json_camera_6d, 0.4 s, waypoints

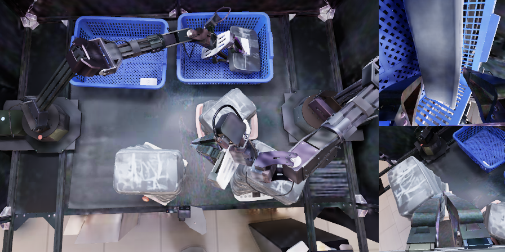R 12 44 598, -80 -17 57, 47 -78 42, 0. L 174 -256 963, 84 16 52, 55 -17 -82, 59. Camera 952, 1 -20 -98
{"right": {"position": [0.012, 0.044, 0.598], "rotation": [-0.374, -0.608, -0.700, 0.468, -0.776, 0.424], "gripper": 0.000}, "left": {"position": [0.174, -0.256, 0.963], "rotation": [0.040, -0.973, 0.228, 0.545, -0.170, -0.821], "gripper": 0.059}}

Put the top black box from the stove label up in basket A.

{"right": {"position": [0.013, 0.044, 0.598], "rotation": [-0.374, -0.608, -0.700, 0.469, -0.775, 0.423], "gripper": 0.000}, "left": {"position": [0.176, -0.254, 0.953], "rotation": [0.046, -0.973, 0.228, 0.534, -0.169, -0.829], "gripper": 0.060}}
